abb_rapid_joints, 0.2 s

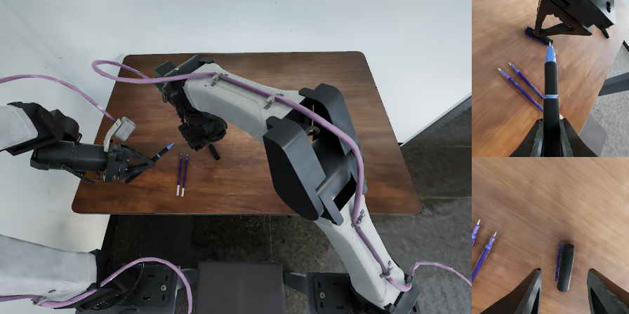R joints 47 140 122 -67 4 11, 348 102 50, 11 1 -99, 58 -81 6, 35. L joints 26 98 53 -61 52 68, 258 229 99, 19 -78 -59, -63 -56 54, 12. Camera 53 1 555, 44 4 -90, 4 -100 -3
T_ROB_R: MoveAbsJ [46.6,139.5,121.5,-66.7,4.2,10.7], vmax, fine, tool0;
T_ROB_R: g_MoveTo 35.2;
T_ROB_L: MoveAbsJ [26.3,97.9,52.6,-61.0,52.2,68.3], vmax, fine, tool0;
T_ROB_L: g_MoveTo 11.8;

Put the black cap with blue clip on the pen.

T_ROB_R: MoveAbsJ [45.3,143.7,127.0,-73.9,0.3,15.4], vmax, fine, tool0;
T_ROB_R: g_MoveTo 36.3;
T_ROB_L: g_MoveTo 0.0;
